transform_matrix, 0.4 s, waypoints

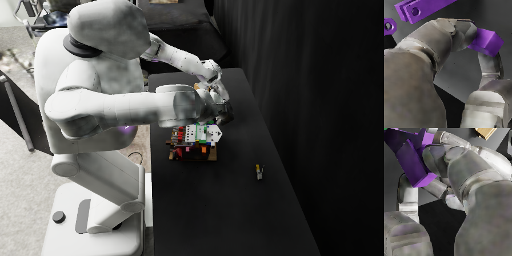R 478 90 159, -19 50 -84, -95 13 30, 15, tips -42 -83 194, -41 -106 195, -24 -78 97, -5 -82 91, 16 -87 80. L 503 170 78, -34 -59 -74, 90 3 -44, 10, tips -41 85 192, -41 103 193, -25 77 99, -5 79 94, 14 83 85. Camera 259 -829 1058, 8 68 -73, 99 -12 0
right matrix: -0.257 -0.947 -0.194 0.478 -0.854 0.129 0.505 0.090 -0.453 0.295 -0.841 0.159; gripper: 0.015; thumb: -0.042 -0.083 0.194; index: -0.041 -0.106 0.195; middle: -0.024 -0.078 0.097; ring: -0.005 -0.082 0.091; little: 0.016 -0.087 0.080
left matrix: -0.281 0.897 -0.340 0.503 0.810 0.032 -0.585 0.170 -0.514 -0.440 -0.736 0.078; gripper: 0.010; thumb: -0.041 0.085 0.192; index: -0.041 0.103 0.193; middle: -0.025 0.077 0.099; ring: -0.005 0.079 0.094; little: 0.014 0.083 0.085

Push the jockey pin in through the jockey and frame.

right matrix: -0.255 -0.947 -0.194 0.476 -0.853 0.126 0.506 0.091 -0.455 0.294 -0.840 0.152; gripper: 0.000
left matrix: -0.278 0.898 -0.341 0.503 0.816 0.033 -0.577 0.170 -0.507 -0.439 -0.742 0.078; gripper: 0.000; index: -0.041 0.103 0.192
